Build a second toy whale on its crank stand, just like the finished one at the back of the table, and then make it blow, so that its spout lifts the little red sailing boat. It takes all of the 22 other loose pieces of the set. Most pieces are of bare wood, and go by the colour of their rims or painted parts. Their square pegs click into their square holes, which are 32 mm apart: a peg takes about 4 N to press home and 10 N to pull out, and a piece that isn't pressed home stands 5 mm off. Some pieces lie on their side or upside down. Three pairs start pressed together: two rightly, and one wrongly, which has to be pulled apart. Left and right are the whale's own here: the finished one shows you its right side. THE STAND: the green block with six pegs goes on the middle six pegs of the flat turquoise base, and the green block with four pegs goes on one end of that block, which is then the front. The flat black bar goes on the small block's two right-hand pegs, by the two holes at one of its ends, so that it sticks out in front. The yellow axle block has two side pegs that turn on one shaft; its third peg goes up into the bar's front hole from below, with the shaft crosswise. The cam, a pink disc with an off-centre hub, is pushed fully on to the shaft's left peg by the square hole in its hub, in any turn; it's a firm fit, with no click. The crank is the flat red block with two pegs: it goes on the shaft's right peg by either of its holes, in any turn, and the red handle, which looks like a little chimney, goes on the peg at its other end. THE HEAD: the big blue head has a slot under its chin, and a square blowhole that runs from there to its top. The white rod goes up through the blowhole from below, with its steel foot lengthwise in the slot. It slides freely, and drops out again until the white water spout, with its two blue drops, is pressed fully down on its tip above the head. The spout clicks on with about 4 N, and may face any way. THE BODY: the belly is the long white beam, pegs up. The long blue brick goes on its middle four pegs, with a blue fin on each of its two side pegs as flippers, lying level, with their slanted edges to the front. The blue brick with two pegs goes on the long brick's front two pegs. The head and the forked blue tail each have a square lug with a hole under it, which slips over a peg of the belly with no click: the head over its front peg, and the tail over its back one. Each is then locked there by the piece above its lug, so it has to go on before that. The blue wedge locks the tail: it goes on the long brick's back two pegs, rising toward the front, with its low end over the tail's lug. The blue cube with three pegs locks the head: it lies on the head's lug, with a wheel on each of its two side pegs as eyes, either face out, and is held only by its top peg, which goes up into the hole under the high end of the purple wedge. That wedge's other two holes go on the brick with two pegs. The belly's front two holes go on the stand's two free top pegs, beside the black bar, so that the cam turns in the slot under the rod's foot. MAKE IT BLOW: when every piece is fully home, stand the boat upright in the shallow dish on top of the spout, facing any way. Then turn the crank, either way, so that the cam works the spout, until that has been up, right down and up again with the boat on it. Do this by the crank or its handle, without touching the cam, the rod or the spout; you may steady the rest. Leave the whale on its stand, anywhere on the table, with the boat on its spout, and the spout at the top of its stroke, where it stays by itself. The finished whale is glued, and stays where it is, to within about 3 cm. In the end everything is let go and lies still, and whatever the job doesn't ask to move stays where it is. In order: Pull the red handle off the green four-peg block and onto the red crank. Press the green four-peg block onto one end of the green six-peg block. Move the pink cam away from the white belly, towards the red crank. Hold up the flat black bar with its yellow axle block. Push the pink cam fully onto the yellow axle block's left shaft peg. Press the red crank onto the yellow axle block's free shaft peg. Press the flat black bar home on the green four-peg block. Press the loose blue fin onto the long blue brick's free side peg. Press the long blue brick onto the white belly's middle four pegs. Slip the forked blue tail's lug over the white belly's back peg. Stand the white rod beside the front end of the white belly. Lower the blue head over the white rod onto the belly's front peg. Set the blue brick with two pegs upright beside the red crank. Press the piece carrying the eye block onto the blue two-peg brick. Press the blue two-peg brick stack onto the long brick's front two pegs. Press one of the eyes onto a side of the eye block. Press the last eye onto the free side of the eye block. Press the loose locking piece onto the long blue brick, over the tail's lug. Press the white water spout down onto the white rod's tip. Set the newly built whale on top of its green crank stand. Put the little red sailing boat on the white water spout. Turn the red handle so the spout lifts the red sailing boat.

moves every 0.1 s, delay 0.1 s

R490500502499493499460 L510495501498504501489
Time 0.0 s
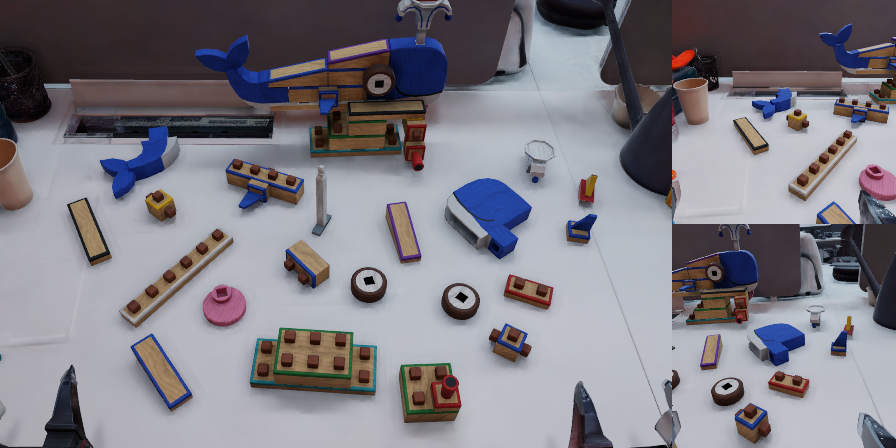C550 R573636313494506600600506506088 L424634315498503600600502502088

R480500504498486497460 L521490503497508503489
R475497504499482497460 L530483504496511505493
R476491504501482497473 L532480504497511506500
R480488503503485497486 L527482503498509505500
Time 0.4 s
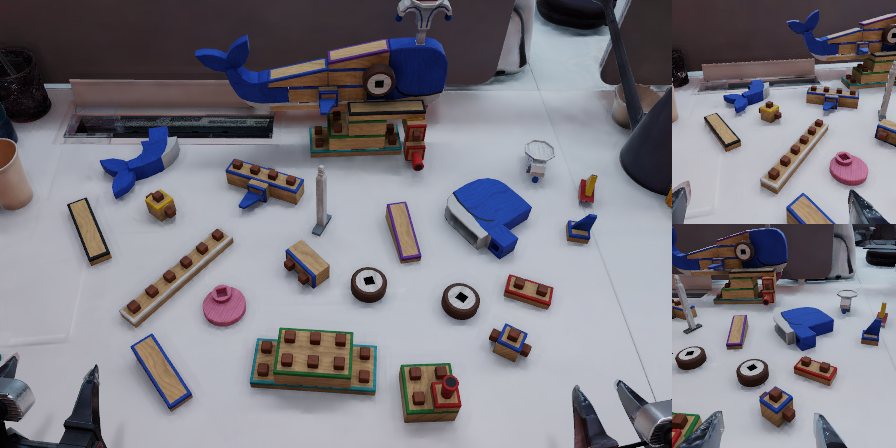C550 R566640314476513596597506523034 L435632317513510599599506486078

R481487503503485497495 L528487504497509504500
R480488503503485497500 L532489505496511505500
R481488503503486497500 L531489505497510504500
R481490504503486497500 L531489505498510504500
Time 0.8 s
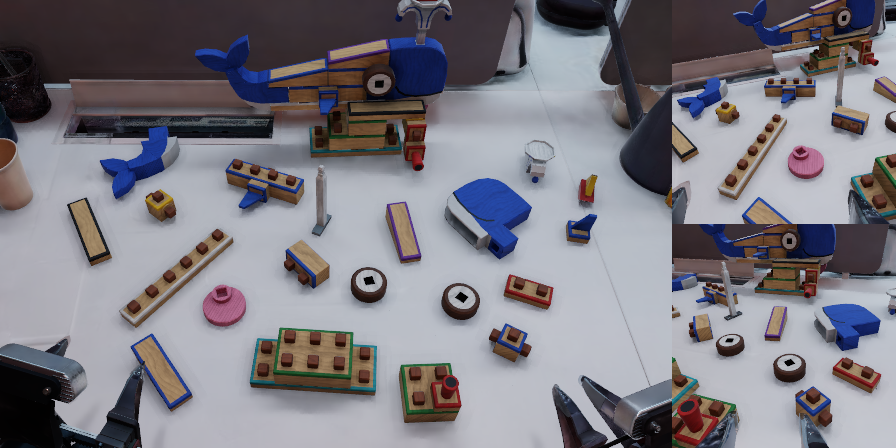C550 R560640315461516591592504539030 L447630318526519595595510471078

R480493504502485497500 L534490505498511504500
R481493503503485497500 L533491505498511504500
R483496503503485497500 L534491505498511504500
R485500503503485497500 L537492505497512504500
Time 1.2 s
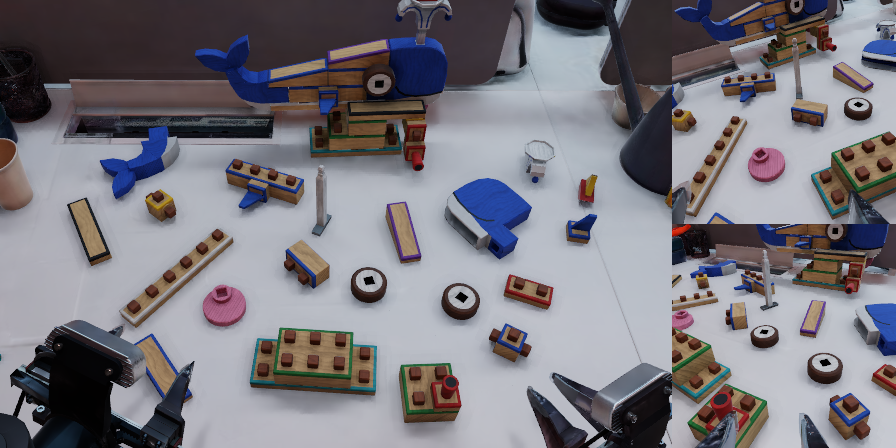C550 R553643316446519582584504555030 L460630320538527589589514457078

R487500503503486497500 L535492504498512503500
R490502502503485497500 L535492505498512503500
R493505502503484497500 L537492505497513503500
R494506501503485498500 L535492504497512503500
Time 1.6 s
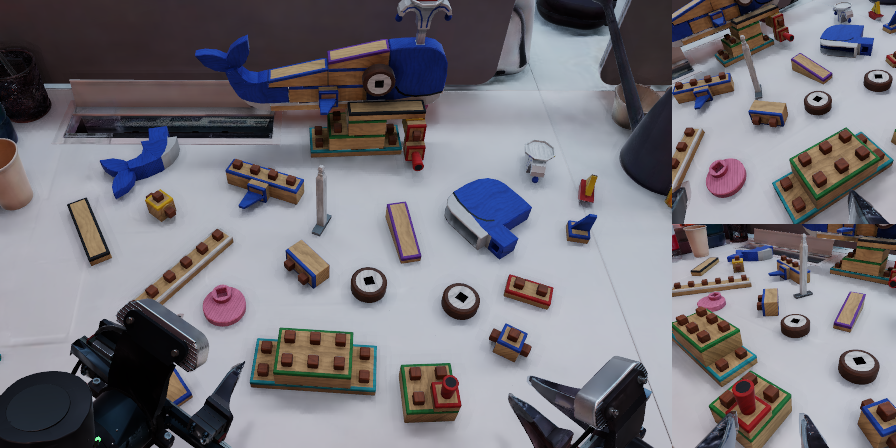C550 R550648316433523571573505568030 L473630322550535580581516443078

R494507501504485498500 L535494503497513504500
R495508502503484497500 L538496504496513505500
R496508501503485497500 L535496503496512504500
R494509501502484497500 L535497502496513504500
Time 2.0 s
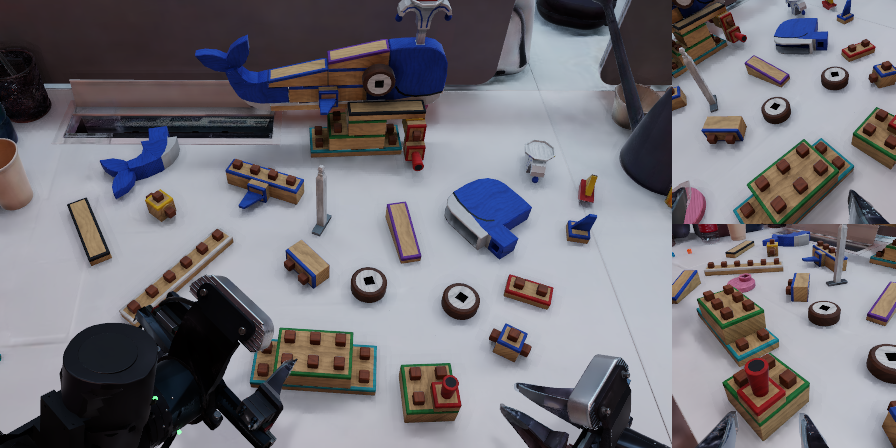C550 R549653316423524559561503579030 L487630324559543568570516430078

R491512501501483498500 L537498503496514504500
R491510502501485498500 L535498502496513504500
R489506502502491499500 L533503502496513504500
R487502504502495500500 L535508502495513504500
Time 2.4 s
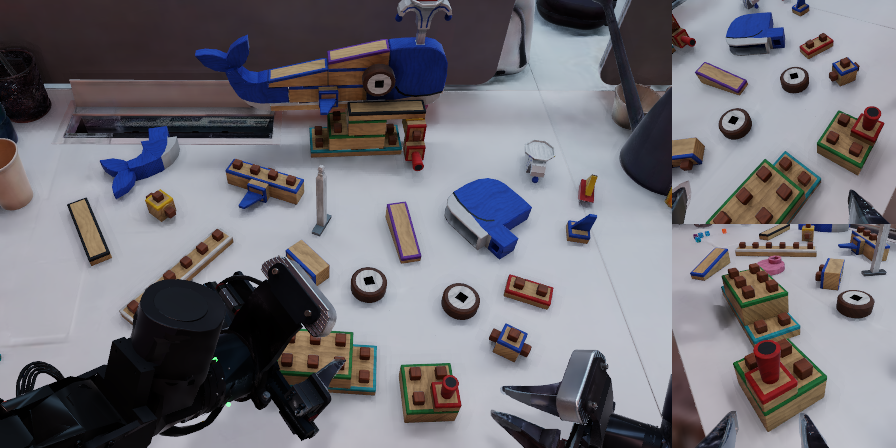C550 R546658317415528546548503588030 L500631325566550555557514419078

R488499506502498501500 L531510501496513504500
R494498505 L527516500496513504500
R498497503 L525521501496514504500
R499497502 L522522500496513504500
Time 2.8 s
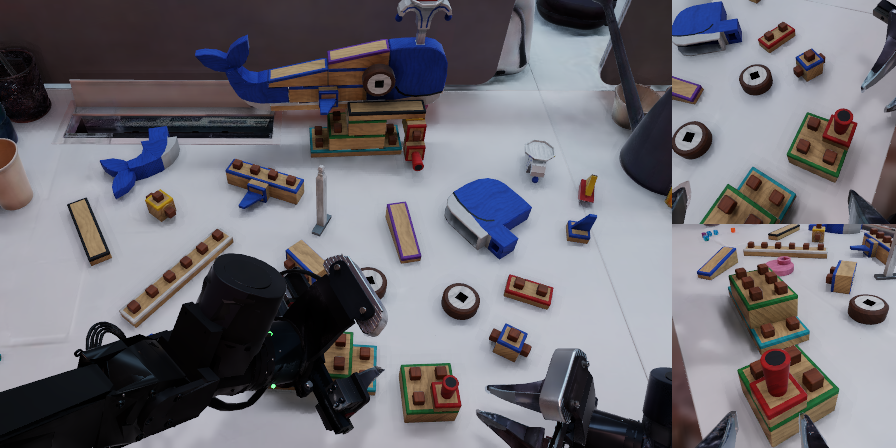C550 R544658318415527545547502588030 L510639326570559540542511410078

R499497502 L519523500496513504500
R499498502 L517525501496514504500
R499498501 L515525500496513503500
R499497501 L515527500496513504500
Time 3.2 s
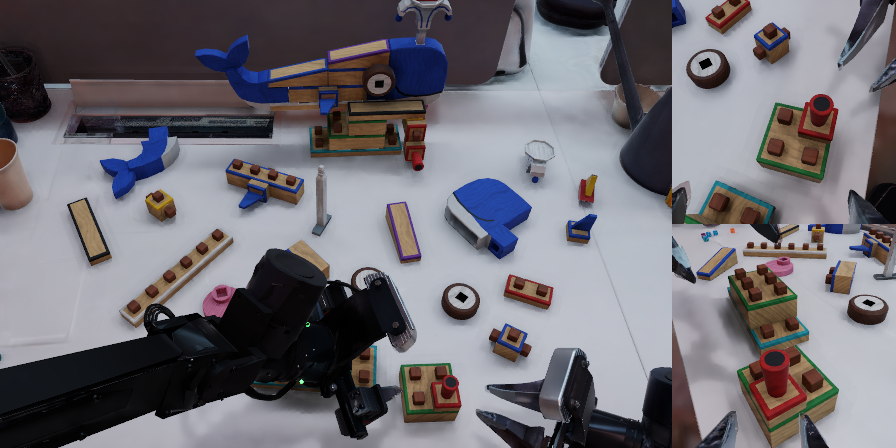C550 R544658318415527545547502588030 L516651326572565525527506404078

R500497501 L516525501496513503500
R500498501 L514524500496513503500
L508512499497508501500
L508508499498507501500
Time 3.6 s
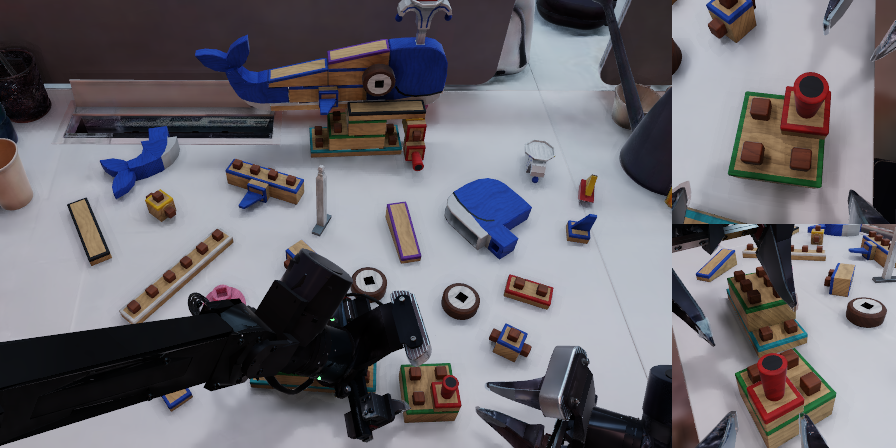C550 R543658318415526545547502588030 L520662326571570511514501401078

L510507500498507501500
L510510499498507501500
L508508498498507501500
L506503498499505500500
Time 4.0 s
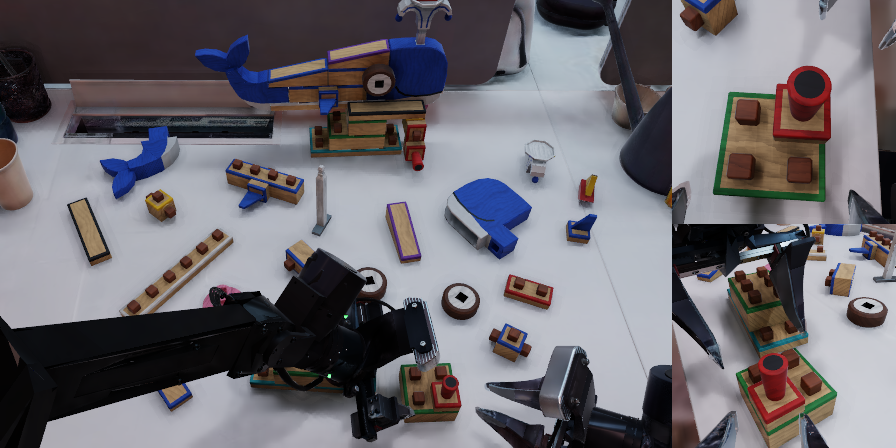C550 R543658318414526545547502588030 L523666327569572505507499400078

L506501498499503499500
L507501498
L509501499
L509500499
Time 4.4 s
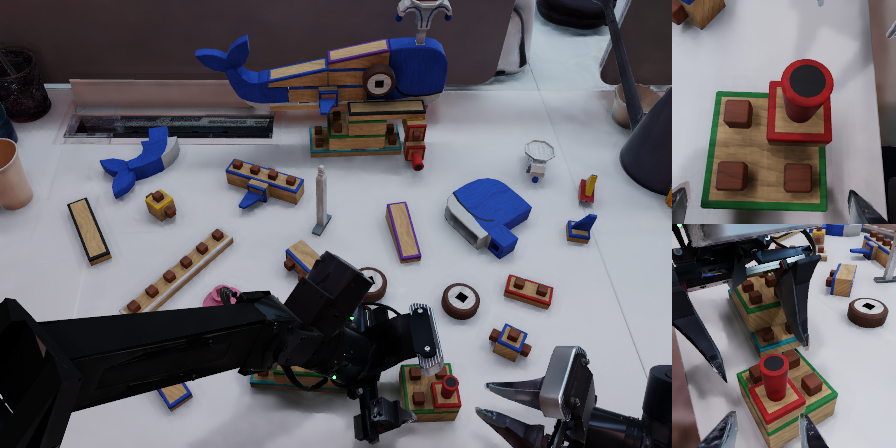C550 R543658318414526544547502588030 L525669326569572503505498400078

L509499500
L507498500
L505496501
L504495501
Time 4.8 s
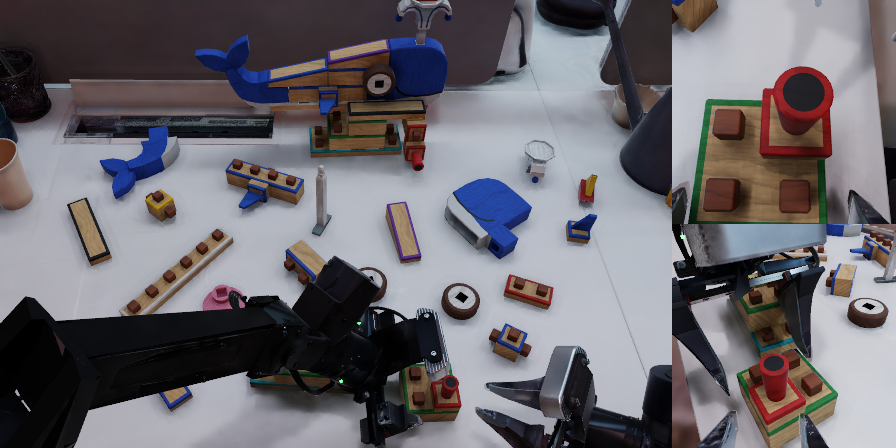C550 R543658318414526544547502588030 L526670326569572502505498400078

L503495501
L503495501
L503495500
L503496500
L502497499
L501498499
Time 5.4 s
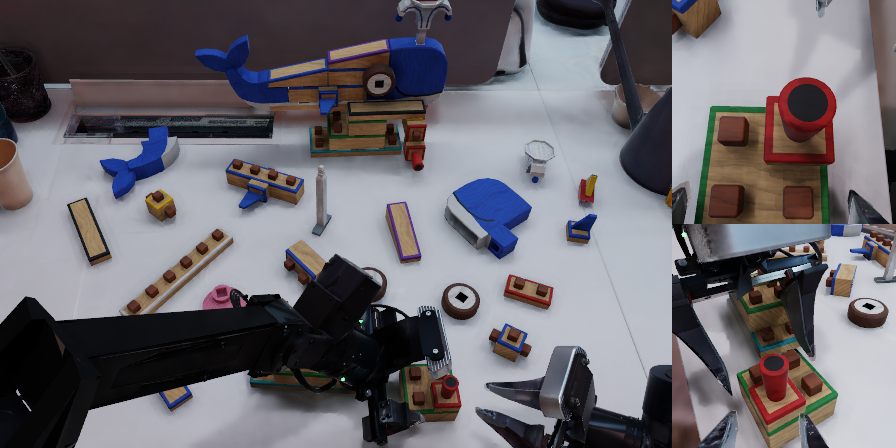C550 R543658318414526544547502588030 L527669327570571503505499400078

hold
hold
R496499502501499500500 L504501501
R493499505 L509502502
R488500508 L511506501
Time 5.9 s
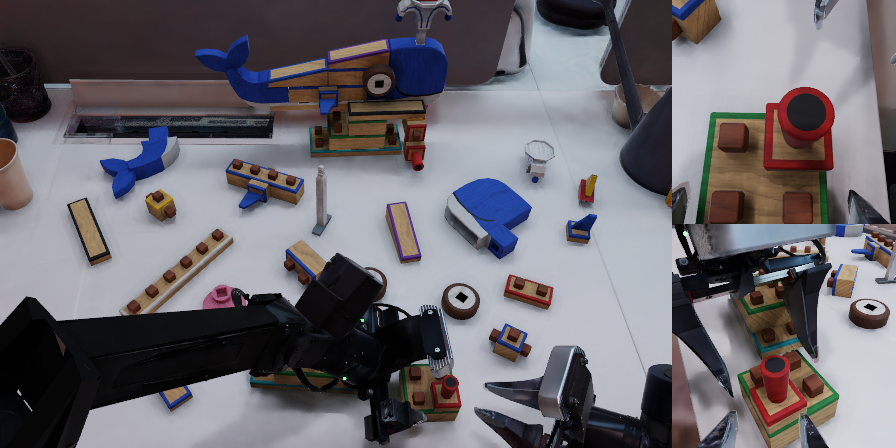C550 R542658319413525543545502589030 L528669327571571502504499400078

R488502510 L509510500
R490503510 L507510502
R492503509 L506508503
R493502507 L505506503
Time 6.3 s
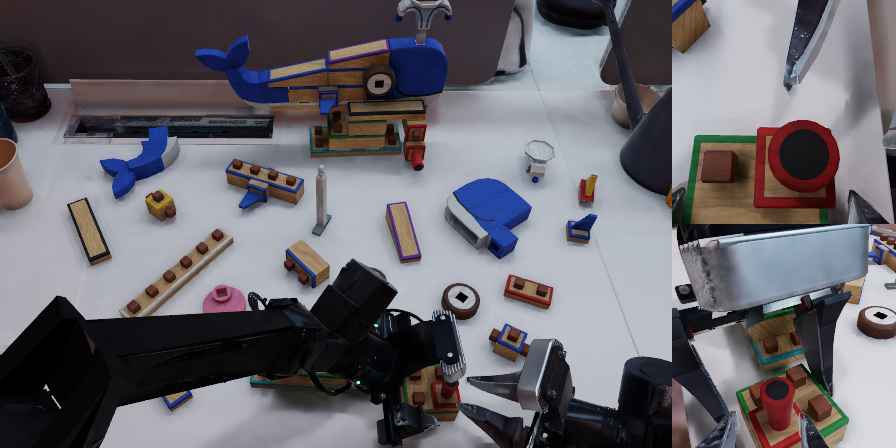C550 R537659321413526542544502590030 L532672326571571501504498400078

R494501507 L505506503
R496501506 L503505503
R496501506 L503506503
R495502506 L504506503
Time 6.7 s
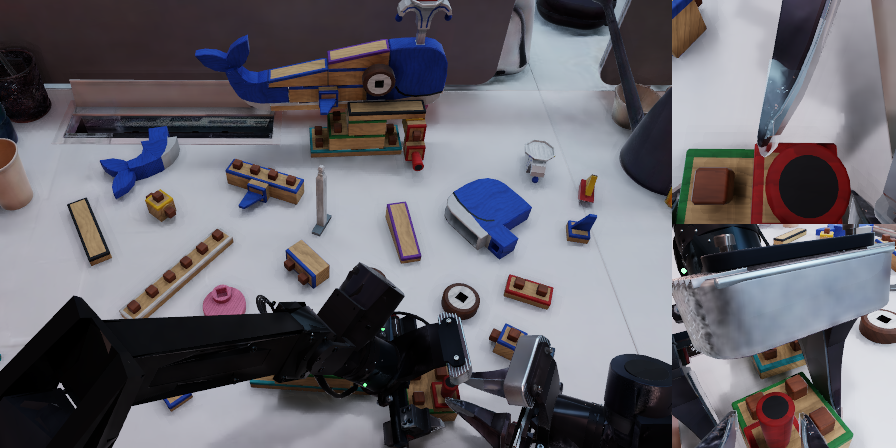C550 R535659322413526543544502590030 L533673326571571501504498400078

R496501506 L503506503
R499500505501502500476 L501504503501500501473
R501500503501502500476 L500502503502500501473
R501500502501502499488 L499502503501499501484
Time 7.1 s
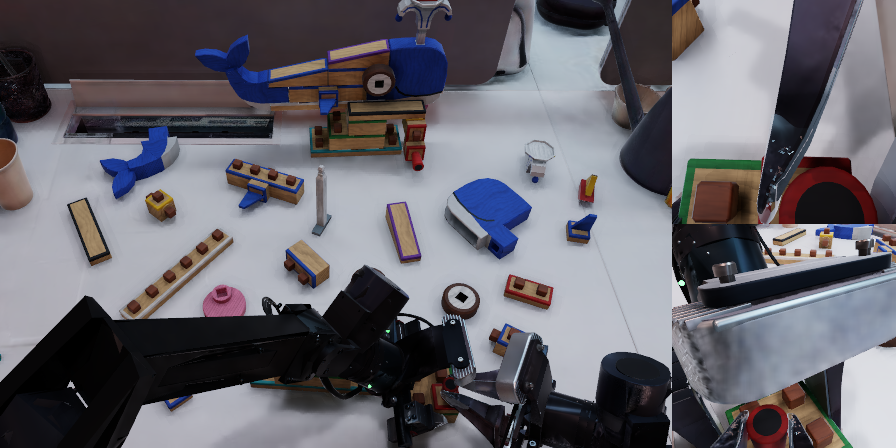C550 R534660323413525543545502590018 L534674327570571502504498400063

R501500502501501499489 L499502500500500501488
R501501502501501499489 L499502501500500501488
R501501502501501499489 L499502501501500501488
R501500502
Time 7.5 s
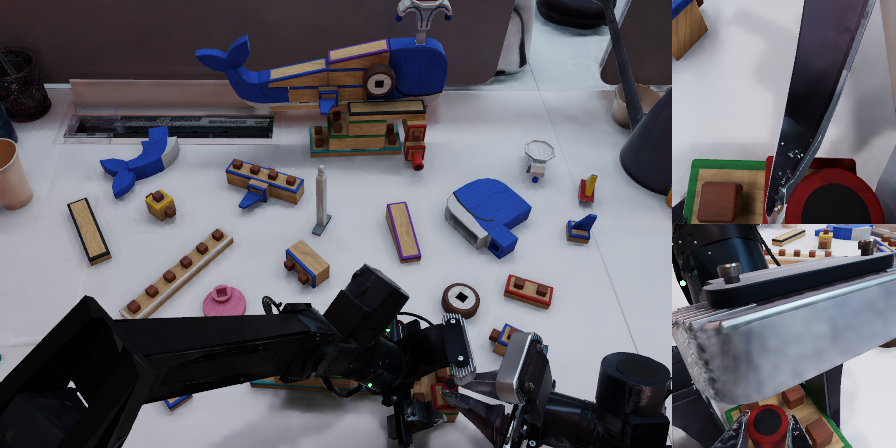C550 R534660323413525543545501589018 L534674327570571502504499400063

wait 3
R500497502502500500490 L497506499499500502490
R498493502504498501490 L494511497498499504490
R498490503506498501490 L491516496498499506490
R497487503507497501490 L489519495497499507490
R497486504507497501490 L488520494497499507490
R497487503507497502490 L488520495497499507490
R497487503507497502490 L489520495497499507490
R497487503507497502490 L489519494497499507490
R497487503507497502490 L489519494497499508490
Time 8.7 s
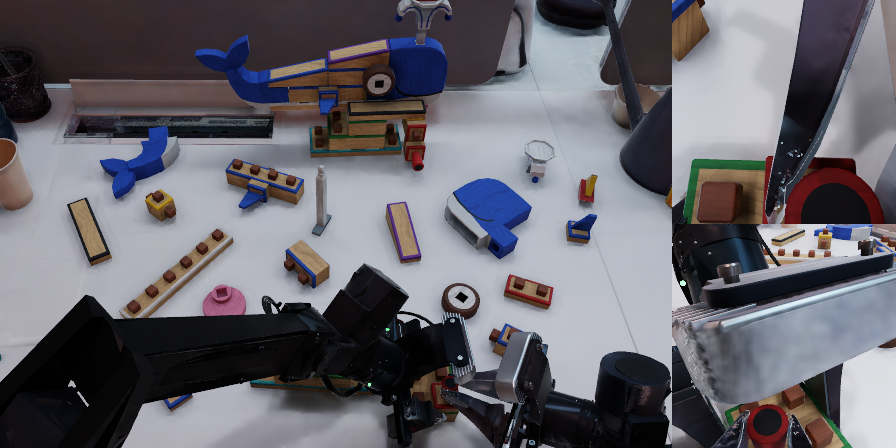C550 R534660323413525543545501589018 L534674327571571502504499400063

R497487503507497502490 L489520494497499508490
R497487502506497501490 L488520494497499508490
R497488502506497501490 L489518494497499507490
R497489501505497502490 L489518494497499507490
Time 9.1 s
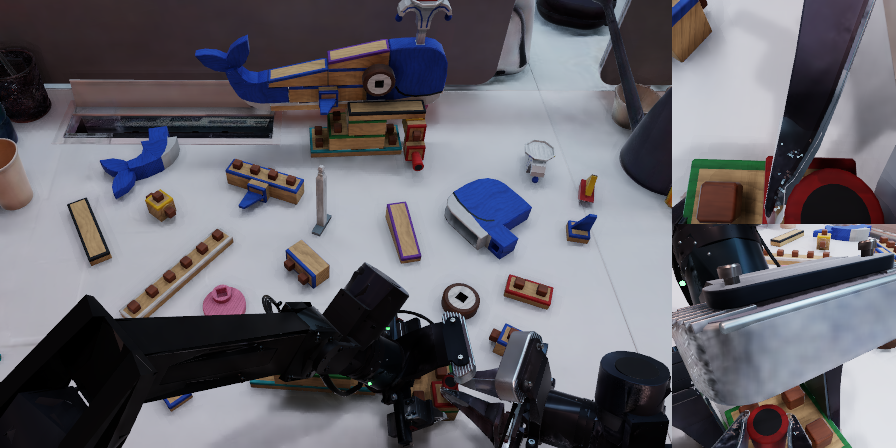C550 R534659324414525544545500589018 L534674328571571502504500400063

R497490500505497502490 L489519493497499507490
R497491499504497502490 L489519492496499507490
R503512498494503498490 L491517491495499506490
R503519496489503498490 L491516491496499506490
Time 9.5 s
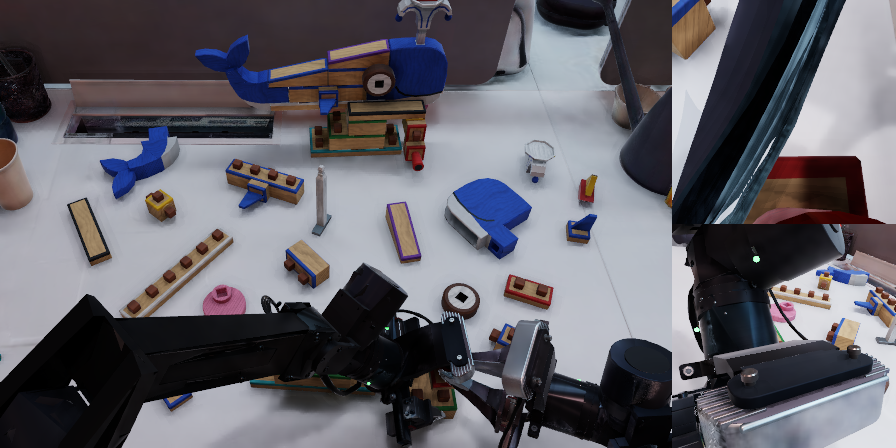C550 R532652325411517542540489591018 L534675328570571503504501400063

R503516497491503498490 L491517491496499506490
R502511498494502499490 L491517492496499506490
R501507499496501499490 L491517492495499507490
R501504500 L491517491495499507490
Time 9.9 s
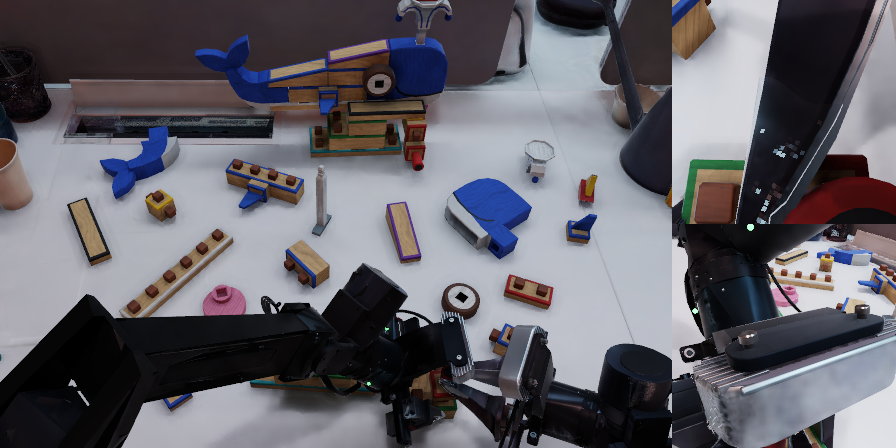C550 R533655324412521542542495591018 L534675328570571503504501400063

R501502500 L491517491495499506490
L491517491496499506490
L491516491496499506490
L491517491496499506490
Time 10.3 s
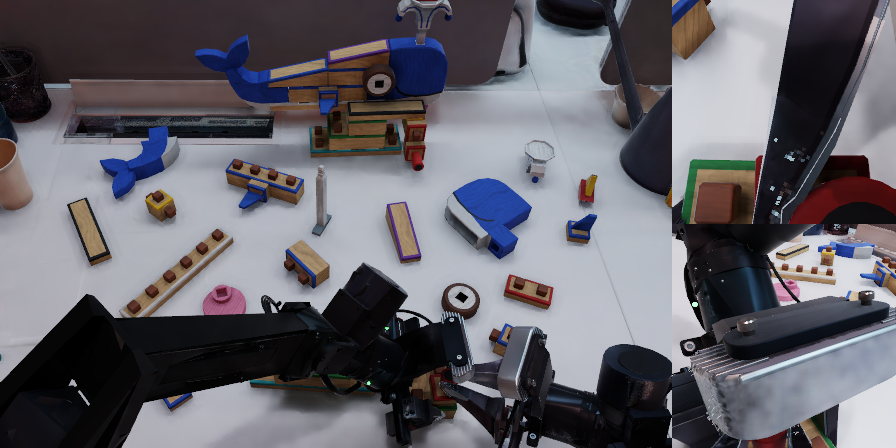C550 R533656324412522542542496591018 L534675328570571503504501400063

R500500500 L500500500500500500490
hold
L499503498
L499503498
R500502499499501500490 L495509494497499503490
R501505498498502500490 L492514490495499506490
R500500500500501500490 L489520489494498508490
R499498501 L489519489494499507490
R499498501 L490518490495499507490
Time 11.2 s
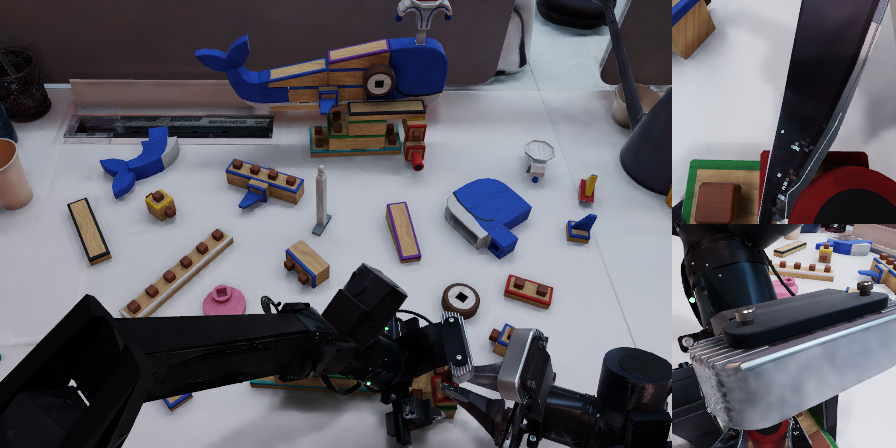C550 R533657324412522543543496590018 L534675328570571503504501400063

L490517490495499507490
L490517490495499507490
L490518490495499507490
L490518490495499507490
L490518490495499507490
L490518490495499507490
L490518490495499507490
L490517490495499507490
L490518490495499507490
L490518490495499507490
L490517490495499507490
L500500500500500500490
hold
L499503498
L499503498
R500501500 L494510494496499504490
R501502499 L490518489494499507490
R501502499 L491517489495499506490
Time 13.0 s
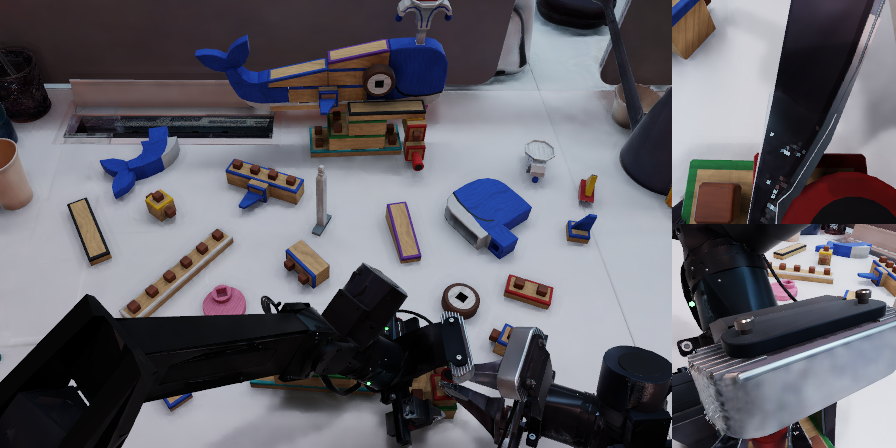C550 R533656324412522543543495590018 L534675328570571503504501400063

R501502499 L492515491495499506490
R500502499 L492515491495499506490
R500502498 L492515491495499506490
R500502498 L492515491495499506490
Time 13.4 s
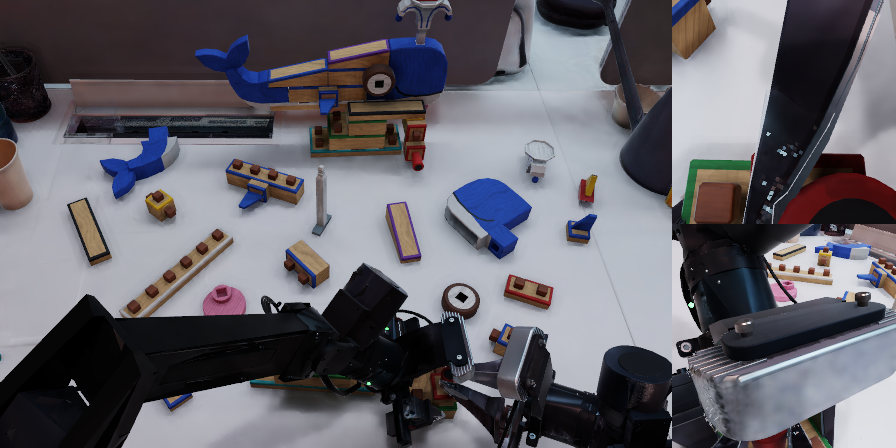C550 R533656324412522543543496590018 L534675328570571503504501400063

R501502499 L492515491495499506490
L492515491495499506490
L491515491495499505490
L492515491495499505490
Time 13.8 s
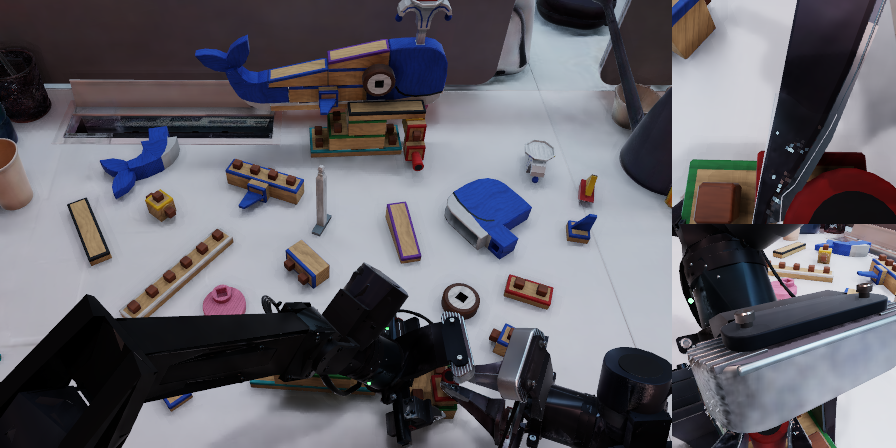C550 R533657324412522543543496590018 L534675328570571503504500400063

L492515491495499505490
L492515491495499506490
L492515491495499506490
L491515491495499506490
L492515491495499506490
L492515491495499506490
L492515491495499505490
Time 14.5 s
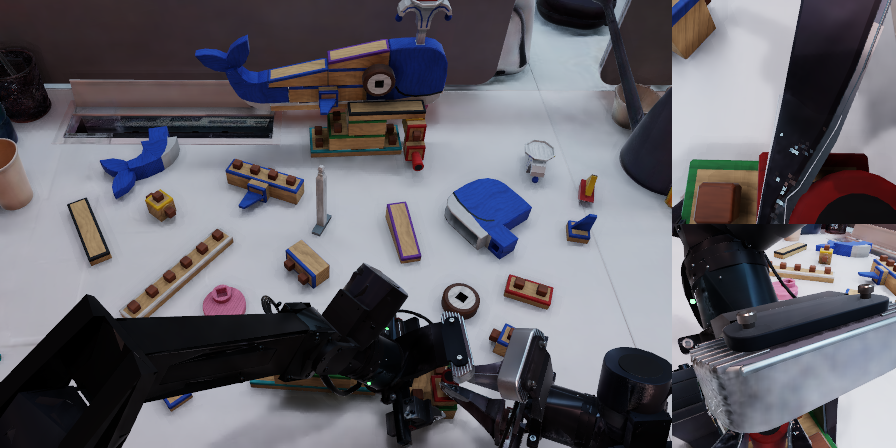C550 R533657324412522543543496590018 L534675328570571503504500400063

L492515491495499505490
L492515491495499505490
L492515491495499506490
L492515491495499506490
L492515491495499506490
L491515491495499505490
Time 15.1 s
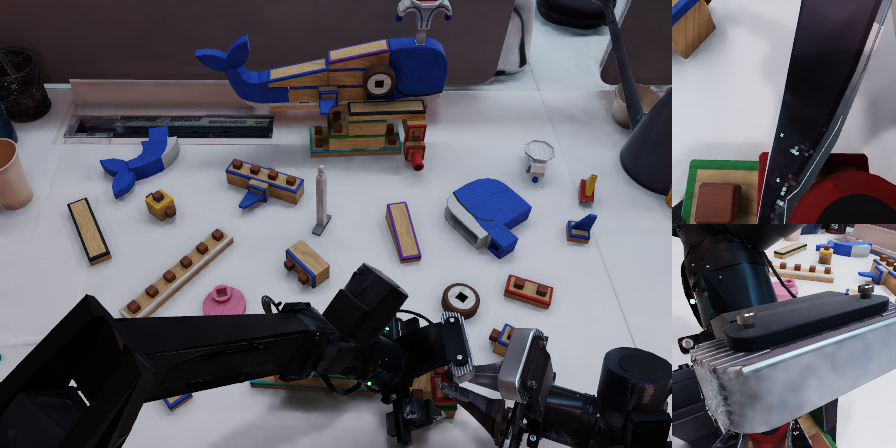C550 R533657324412522543543496590018 L534675328570571503504500400063

L491515491495499505490
L492515491495499505490
L492515491495499506490
L492515491495499506490
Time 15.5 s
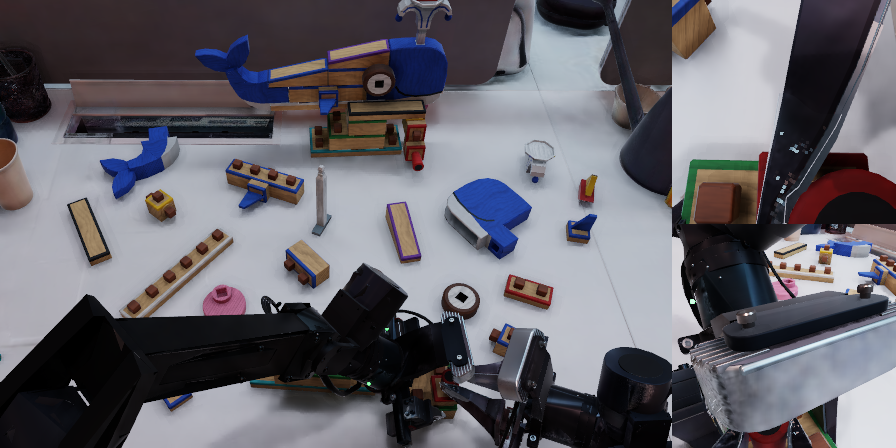C550 R533657324412522543543496590018 L534675328570571503504500400063

L491515491495499506490
L491515491495499506490
L492515491495499505490
L492515491495499506490
L492515491495499505490
L491515491495499506490
L492515491495499505490
L492515491495499506490
L492515491495499506490
L491515491495499506490
L491515491495499505490
L492515491495499505490
L492515491495499505490
R500503499497501500490 L493513490495500505490
R501506499496501500490 L494512490495500505490
R501508498495502499490 L494510489495500504490
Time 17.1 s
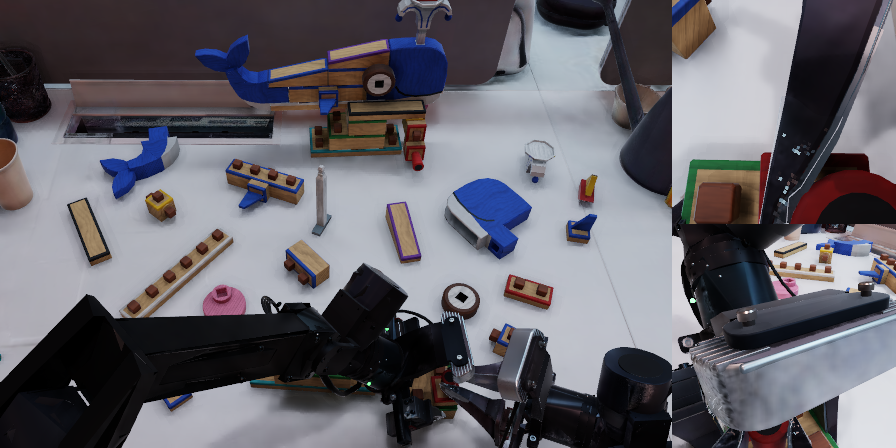C550 R533657324412522543543497590018 L534675328570571503504500400063

R502510498494502499490 L495509488495500504490
R502509498494502499490 L495509488495500504490
R501506498495502499490 L495510489495500504490
R501505498496501500490 L494510490495500504490
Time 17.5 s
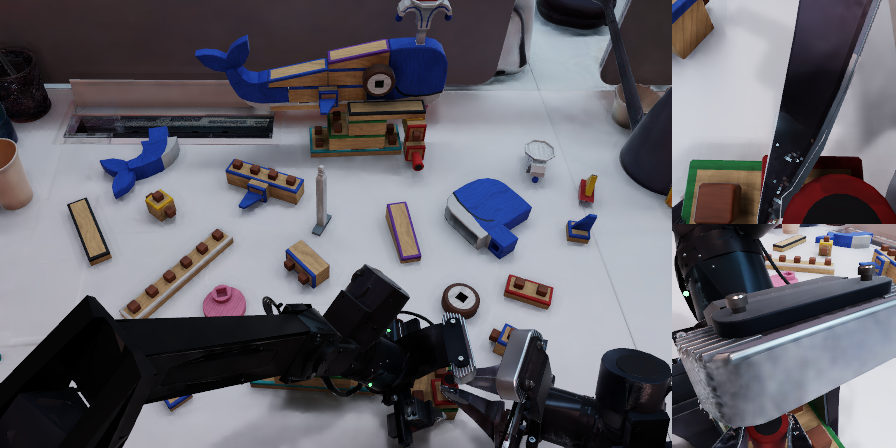C550 R534658324413524543544499590018 L534675328570571503505500400063

R501505498497501500490 L494509490495500504490
R501505498497501500490 L494510490495500504490
R501505498497501500490 L494510490495500504490
R501504498497501500490 L494509491495500504490
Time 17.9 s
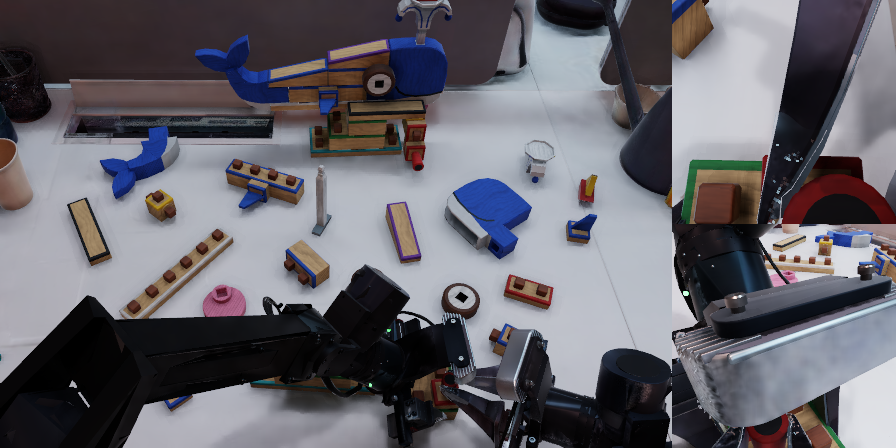C550 R534658324413524543544499590018 L534675328570571503505500400063

R501504498497501500490 L494509491495500504490
R500504499 L494509491495500503490
R500504499 L495509492496500503490
R501503499 L495508491496500503490
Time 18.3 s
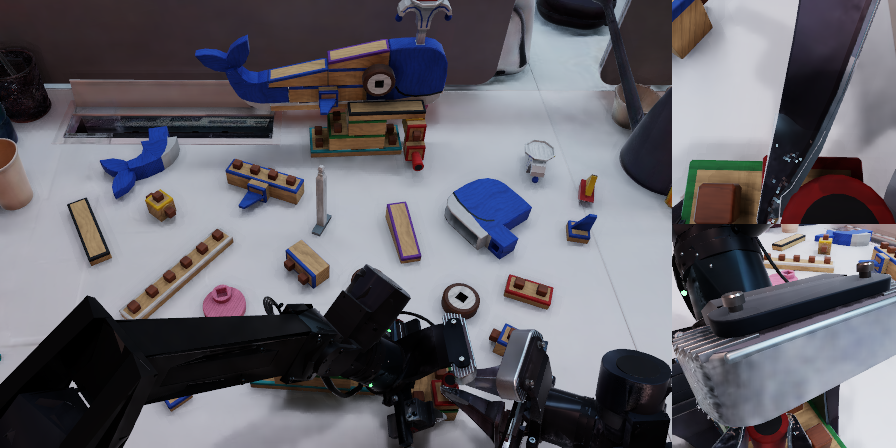C550 R534658324413524543544500590018 L534675328570572503505500400063

R501503499 L495509492496500503490
R500503499 L495509492496500503490
R500502499 L495508492496501503490
R500502500 L495508492496501503490
L495509492496501503490
L495509492496500503490
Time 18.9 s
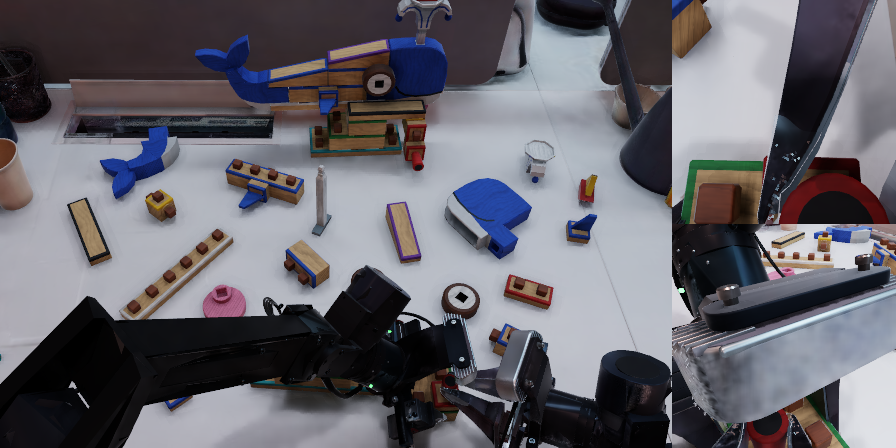C550 R534659323413525543545501589018 L534675328570572503505500400063

L495508492496500503490
L495508493496500503490
R500497500 L495510493496500503490
R500494500 L495510492496500503490
R500493499 L495510492496500503490
R499491500 L494510493496500503490
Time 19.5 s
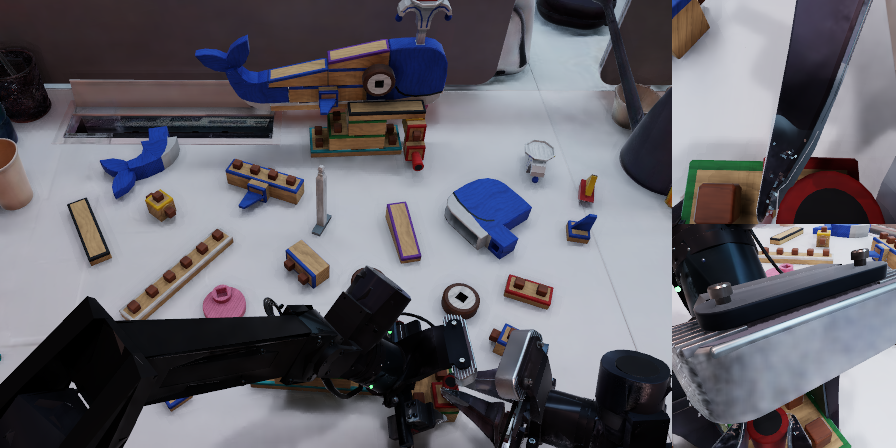C550 R534659323414527543546503589018 L534675327570572503505500400063

R499489500 L494510494496500503490
R499489501503498501490 L494510494496500503490
R498491501504498501490 L494510494496500503490
R498492501504498501490 L494510494496500503490
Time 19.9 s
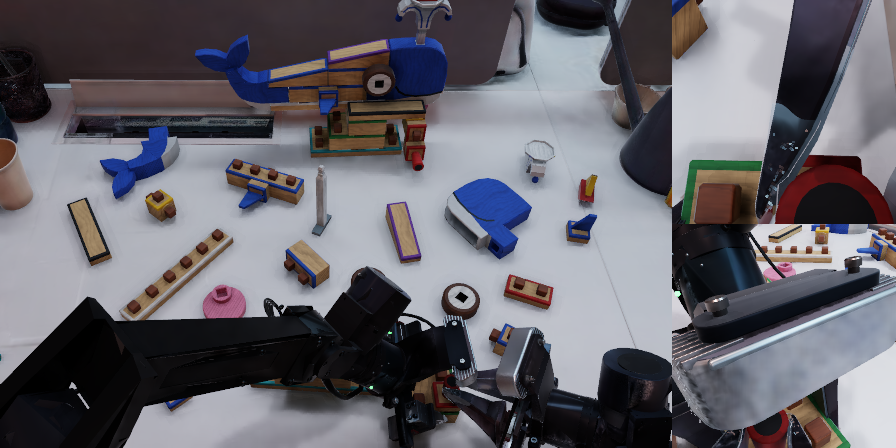C550 R534658323414528543546504589018 L534675327570572503504500400063

R498492501504498501490 L494510494496500503490
R498492501504498501490 L494510494496500503490
R498492501504498501490 L494510494496500503490
R498493501504498501490 L494510494496500503490
R498493501504498501490 L494510494496500503490
R498493501504498501490 L494510494496500503490
R499494501503499501490 L494510494496500503490
R499494501503499500490 L494510494496500503490
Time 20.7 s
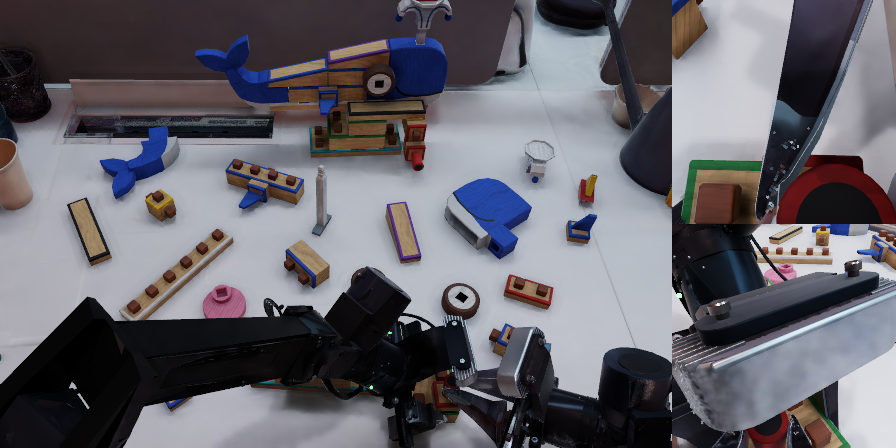C550 R534658323414527543546504589018 L534675327570572503504500400063

R499495501 L494510494496500503490
R499497501 L494510494496500503490
L494510494496500503490
R499498501 L494510494496500503490
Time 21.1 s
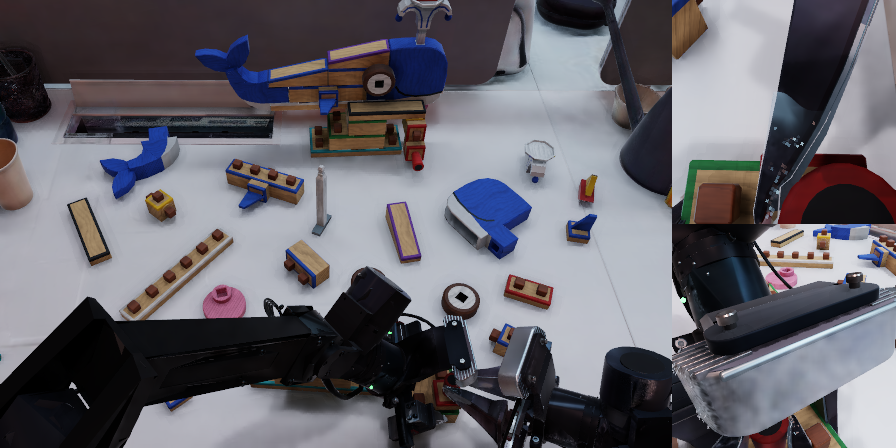C550 R534657323414526543545503589018 L534675327570572503504500400063

L494510494496500503490
R502502501 L494510494496500503490
R502502501 L494510494496500503490
R502502501 L494510494496500503490
R502502501 L494510494496500503490
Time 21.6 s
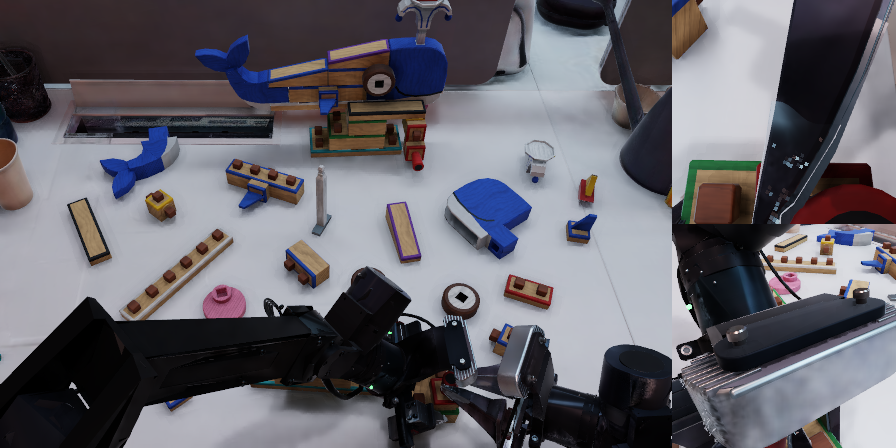C550 R534656323413525543544502590018 L534675327570572503504500400063

R501502500 L494510494496500503490
R501502500 L494510494496500503490
L494510494496500503490
L494510494496500503490
